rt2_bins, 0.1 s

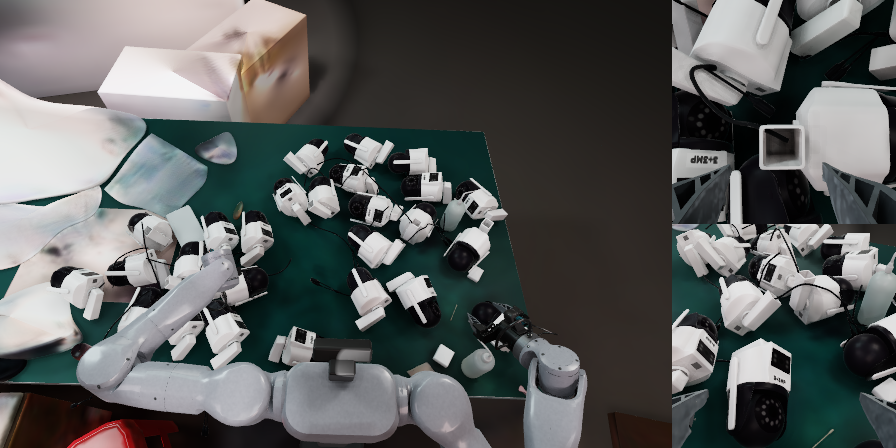R 256 -396 322, 76 33 -56, 40 -92 0, 82. L 352 388 213, 24 34 -91, 45 -87 -20, 50. Camera -112 27 1341, 53 -1 -85, 3 -100 3

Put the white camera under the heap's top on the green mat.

0 128 128 128 128 128 128 1 128 128 127 128 128 128 98
